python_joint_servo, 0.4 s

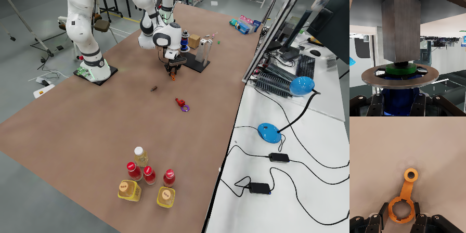R joints 43 26 -9 -130 8 157 67, 449 -236 13, 0 0 -100, -63 -77 0, 45. L joints -85 66 13 -72 70 87 45, 433 -22 141, 88 48 0, -48 88 0, 40. Camera 834 -1081 767, -20 53 -83, 89 44 6
right.servo_j([0.746, 0.451, -0.158, -2.264, 0.145, 2.736, 1.168])
right.gripper.move(0.045)
left.servo_j([-1.480, 1.147, 0.227, -1.252, 1.222, 1.513, 0.778])
left.gripper.move(0.040)

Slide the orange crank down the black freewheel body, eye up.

right.servo_j([0.779, 0.370, -0.189, -2.269, 0.124, 2.649, 1.224])
right.gripper.move(0.006)
left.gripper.move(0.000)
